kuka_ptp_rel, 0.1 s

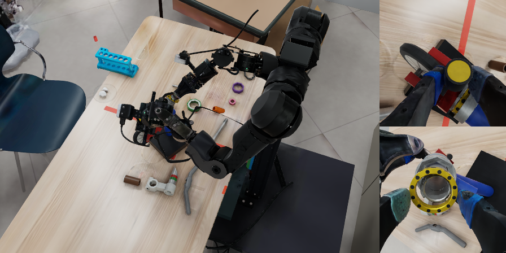R joints 8 11 -19 104 52 -18 -51, 327 13 216, 57 63 -54, 16 -72 -68, 45. L joints -29 -17 17 82 -43 28 68, 397 115 173, 49 -27 -83, 18 -90 39, 22. Camera -20 739 1240, 21 -52 -83, -93 -38 0

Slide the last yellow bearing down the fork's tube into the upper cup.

R: PTP_REL {A1 -0.04, A2 -0.21, A3 -0.14, A4 -0.38, A5 -0.15, A6 0.21, A7 0.39}
R: GRIP(0.0)
L: PTP_REL {A1 -0.16, A2 0.03, A3 -0.20, A4 -0.59, A5 -0.34, A6 -0.38, A7 -0.09}
L: GRIP(0.0)
